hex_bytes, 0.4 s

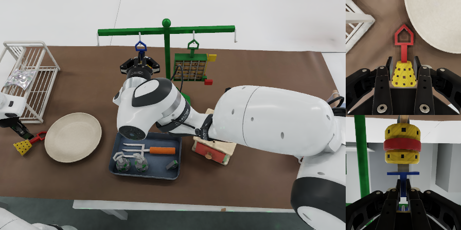R -111 569 594, -2 18 98, -100 1 -2, 12. L -568 785 399, 0 100 0, 74 0 -67, 38. Camera 856, 0 85 52, 100 0 0

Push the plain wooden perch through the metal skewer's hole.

8048067F07FF814805969800800800800800800907
